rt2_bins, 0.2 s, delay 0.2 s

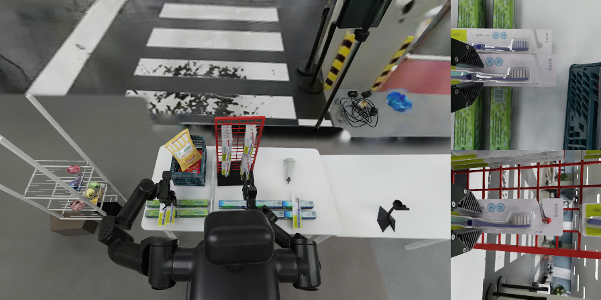R 564 -109 152, 99 4 -14, 4 -100 1, 21. L 380 347 104, 9 1 -100, 5 -100 -1, 21. Camera -89 33 1429, 54 0 -84, 1 -100 1

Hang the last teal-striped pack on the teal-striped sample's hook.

0 128 128 128 128 128 128 221 128 128 128 128 128 128 223
